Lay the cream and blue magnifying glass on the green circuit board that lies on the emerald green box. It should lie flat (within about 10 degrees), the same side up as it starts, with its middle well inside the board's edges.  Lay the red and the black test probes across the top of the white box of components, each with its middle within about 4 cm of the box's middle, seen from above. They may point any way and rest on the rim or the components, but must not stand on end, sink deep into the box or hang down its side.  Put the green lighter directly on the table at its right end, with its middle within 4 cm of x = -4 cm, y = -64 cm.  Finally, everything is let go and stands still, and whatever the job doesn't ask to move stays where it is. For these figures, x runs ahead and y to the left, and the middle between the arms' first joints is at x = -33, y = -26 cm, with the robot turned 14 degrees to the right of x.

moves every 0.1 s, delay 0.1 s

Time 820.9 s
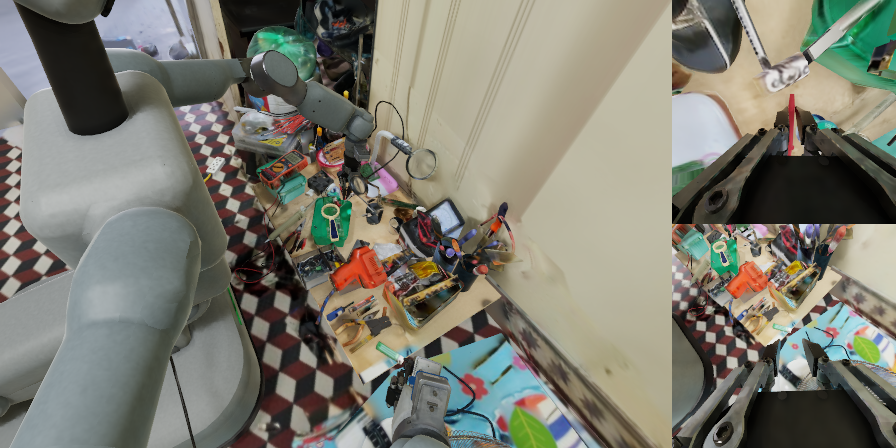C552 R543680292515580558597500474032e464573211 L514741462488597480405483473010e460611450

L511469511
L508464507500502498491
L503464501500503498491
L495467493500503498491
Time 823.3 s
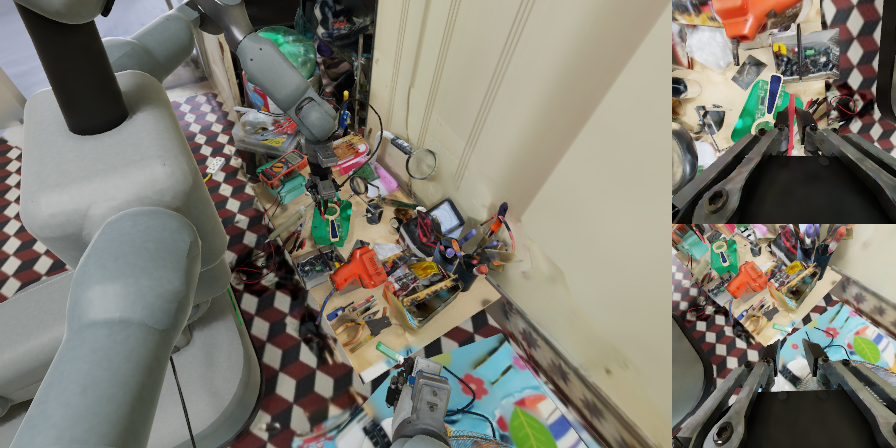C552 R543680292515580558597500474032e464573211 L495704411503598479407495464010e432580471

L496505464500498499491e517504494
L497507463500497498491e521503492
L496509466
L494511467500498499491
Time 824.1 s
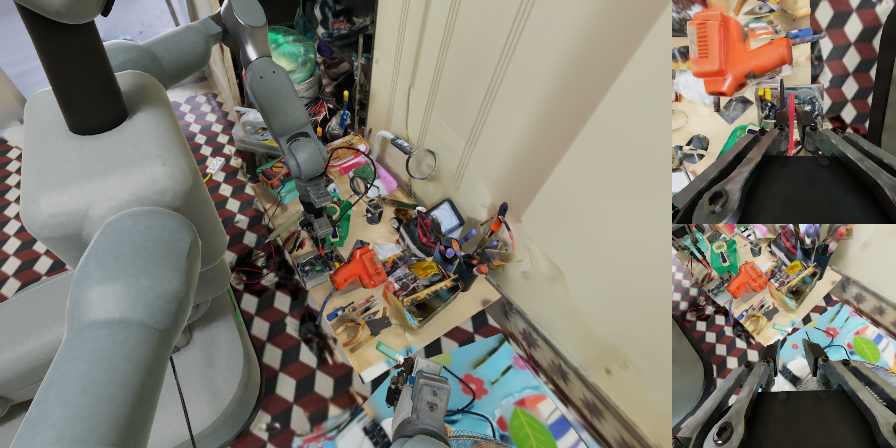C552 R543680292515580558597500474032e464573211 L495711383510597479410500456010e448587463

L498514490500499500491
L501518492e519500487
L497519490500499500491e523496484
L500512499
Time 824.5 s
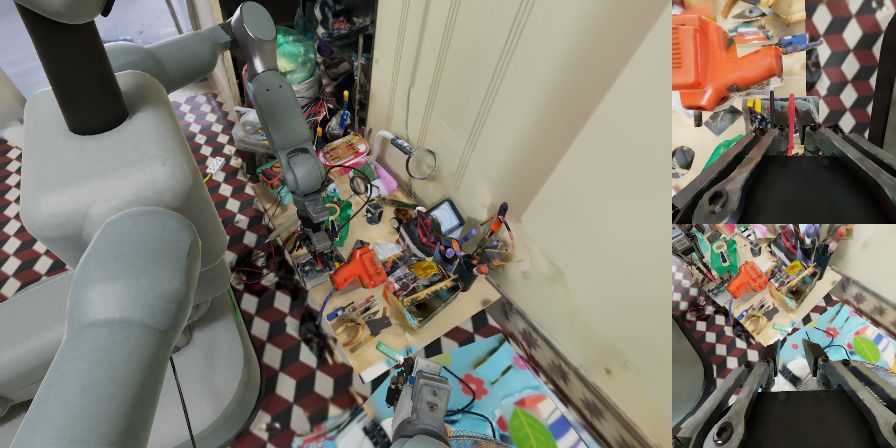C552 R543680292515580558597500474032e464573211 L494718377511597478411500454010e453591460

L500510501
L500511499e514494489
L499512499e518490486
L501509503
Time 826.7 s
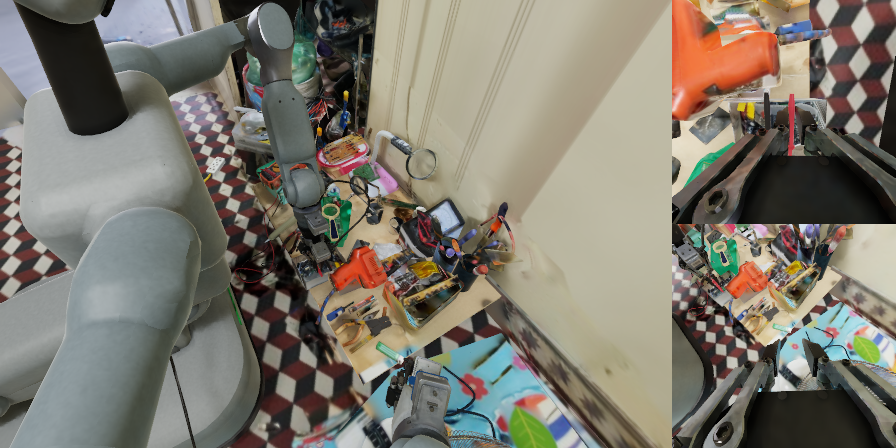C552 R543680292515580558597500474032e464573211 L494726376511597479411500454011e465586450

L500500499500500500510
hold
hold
hold
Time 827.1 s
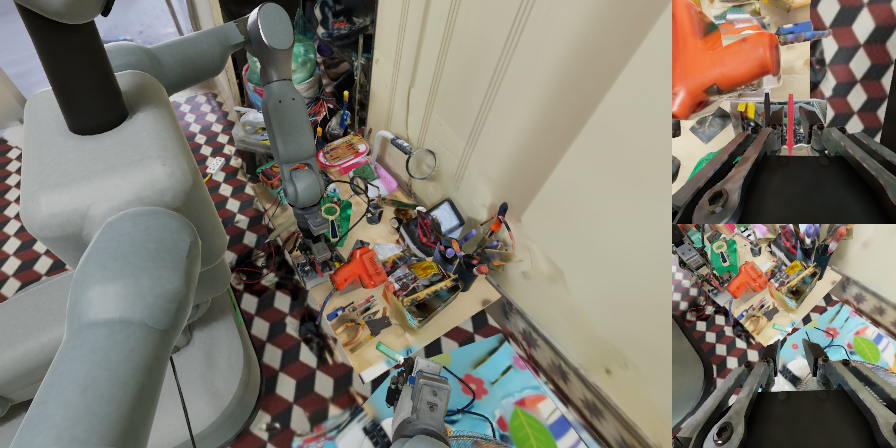C552 R543680292515580558597500474032e464573211 L494726376512597479411500454021e464585450

hold
L498491504
L496481508500499499500
L495474515498496499500
L493471518497494499500
L493472522497493498500e475469517
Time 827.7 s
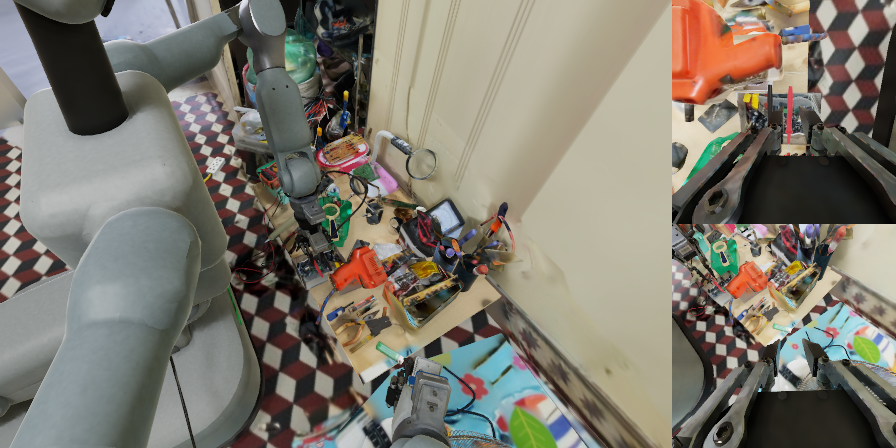C552 R543680292515580558597500474032e464573211 L492720379513597478413501452021e461581454

L491474522496492497500e472470516
L490476527497491497500
L489477527496490497500
L490478526495489497500
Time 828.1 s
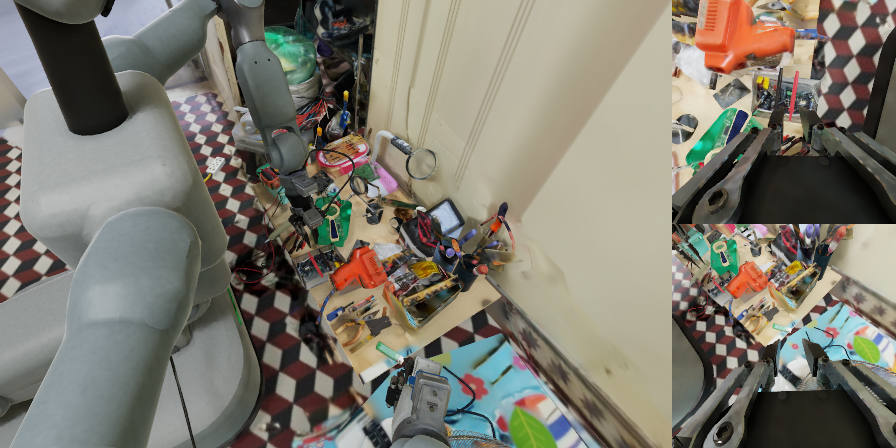C552 R543680292515580558597500474032e464573211 L489708390520595475420501440021e445570463

L490480527495489497500
L490481528496489496500
L490481529496489496500
L493489516498494497500
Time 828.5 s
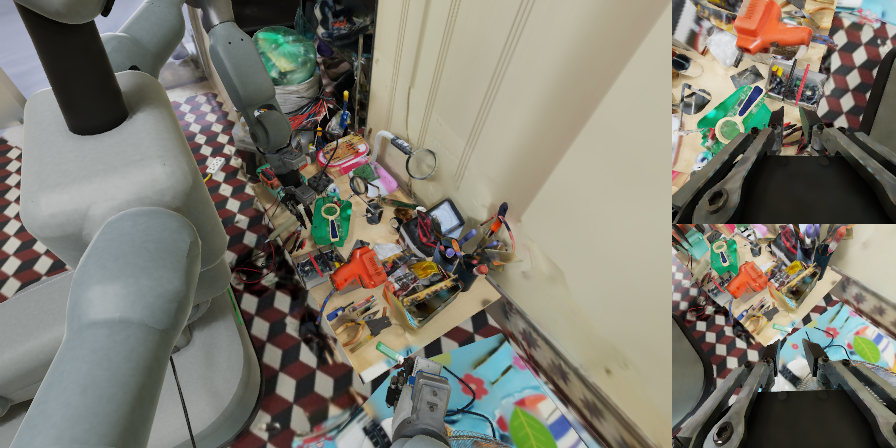C552 R543680292515580558597500474032e464573211 L485700401529592472430500428021e426565470

L498496505e486502504
Le495504502
hold
hold
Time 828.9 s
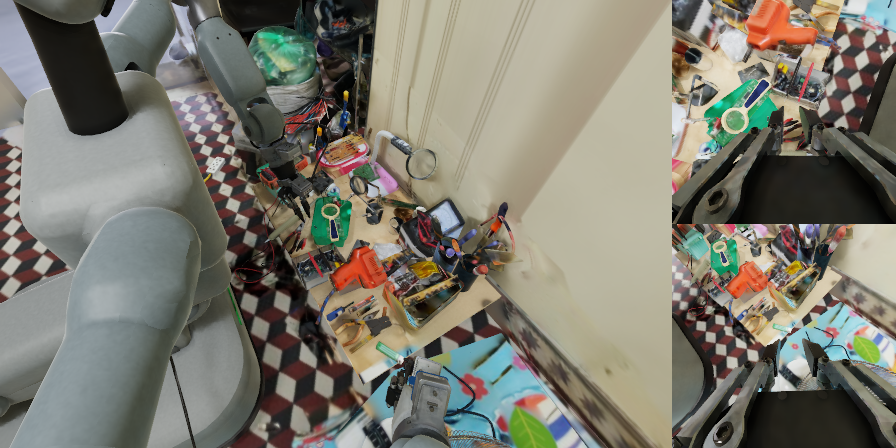C552 R543680292515580558597500474032e464573211 L484698404532591473433501426021e418565472

hold
hold
hold
hold
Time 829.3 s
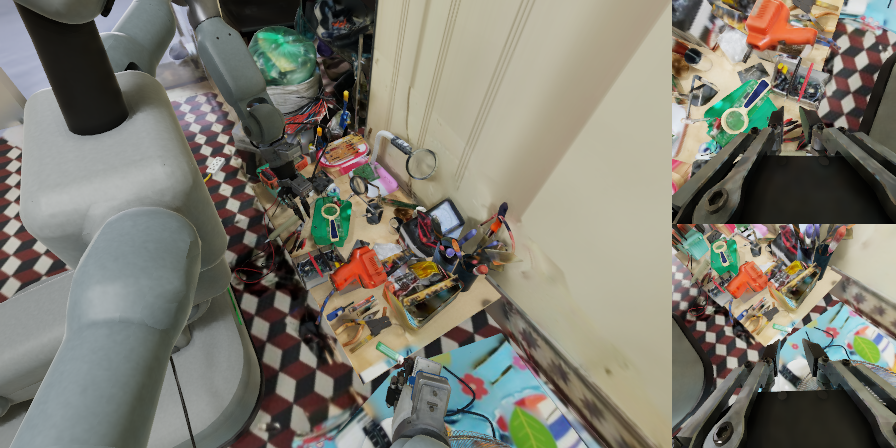C552 R543680292515580558597500474032e464573211 L484698403532591473433501426021e418565472

hold
hold
hold
hold
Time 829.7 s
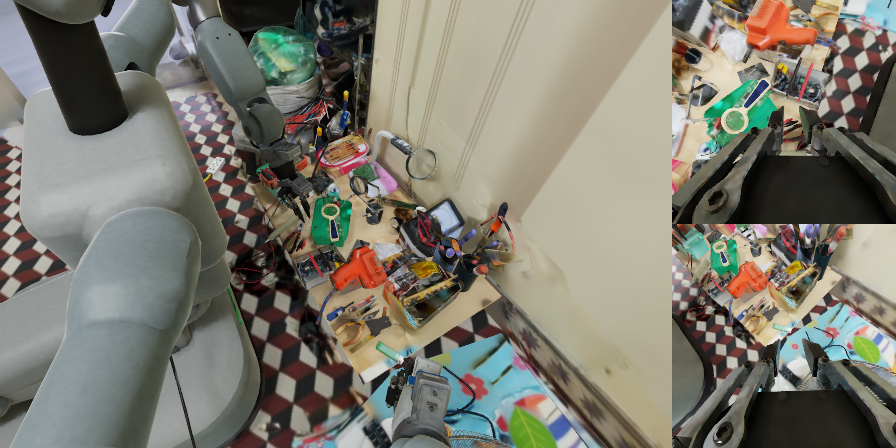C552 R543680292515580558597500474032e464573211 L484698403532591473433501426021e418565472

hold
hold
hold
hold
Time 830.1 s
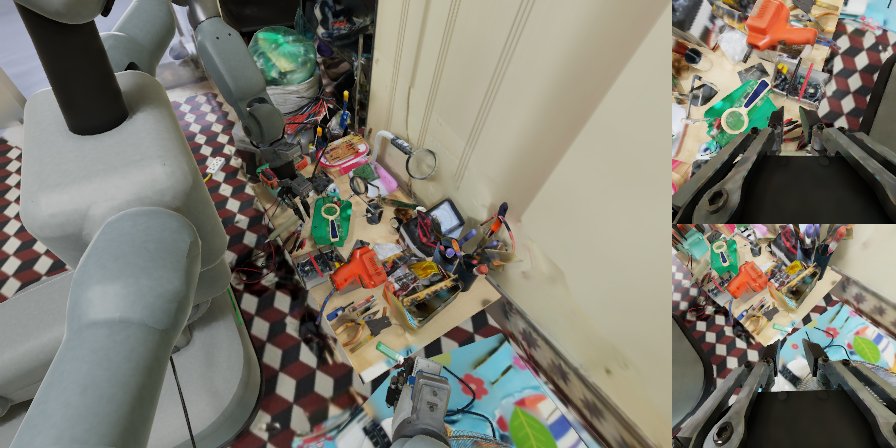C552 R543680292515580558597500474032e464573211 L484698403532591473433501426021e418565472

done
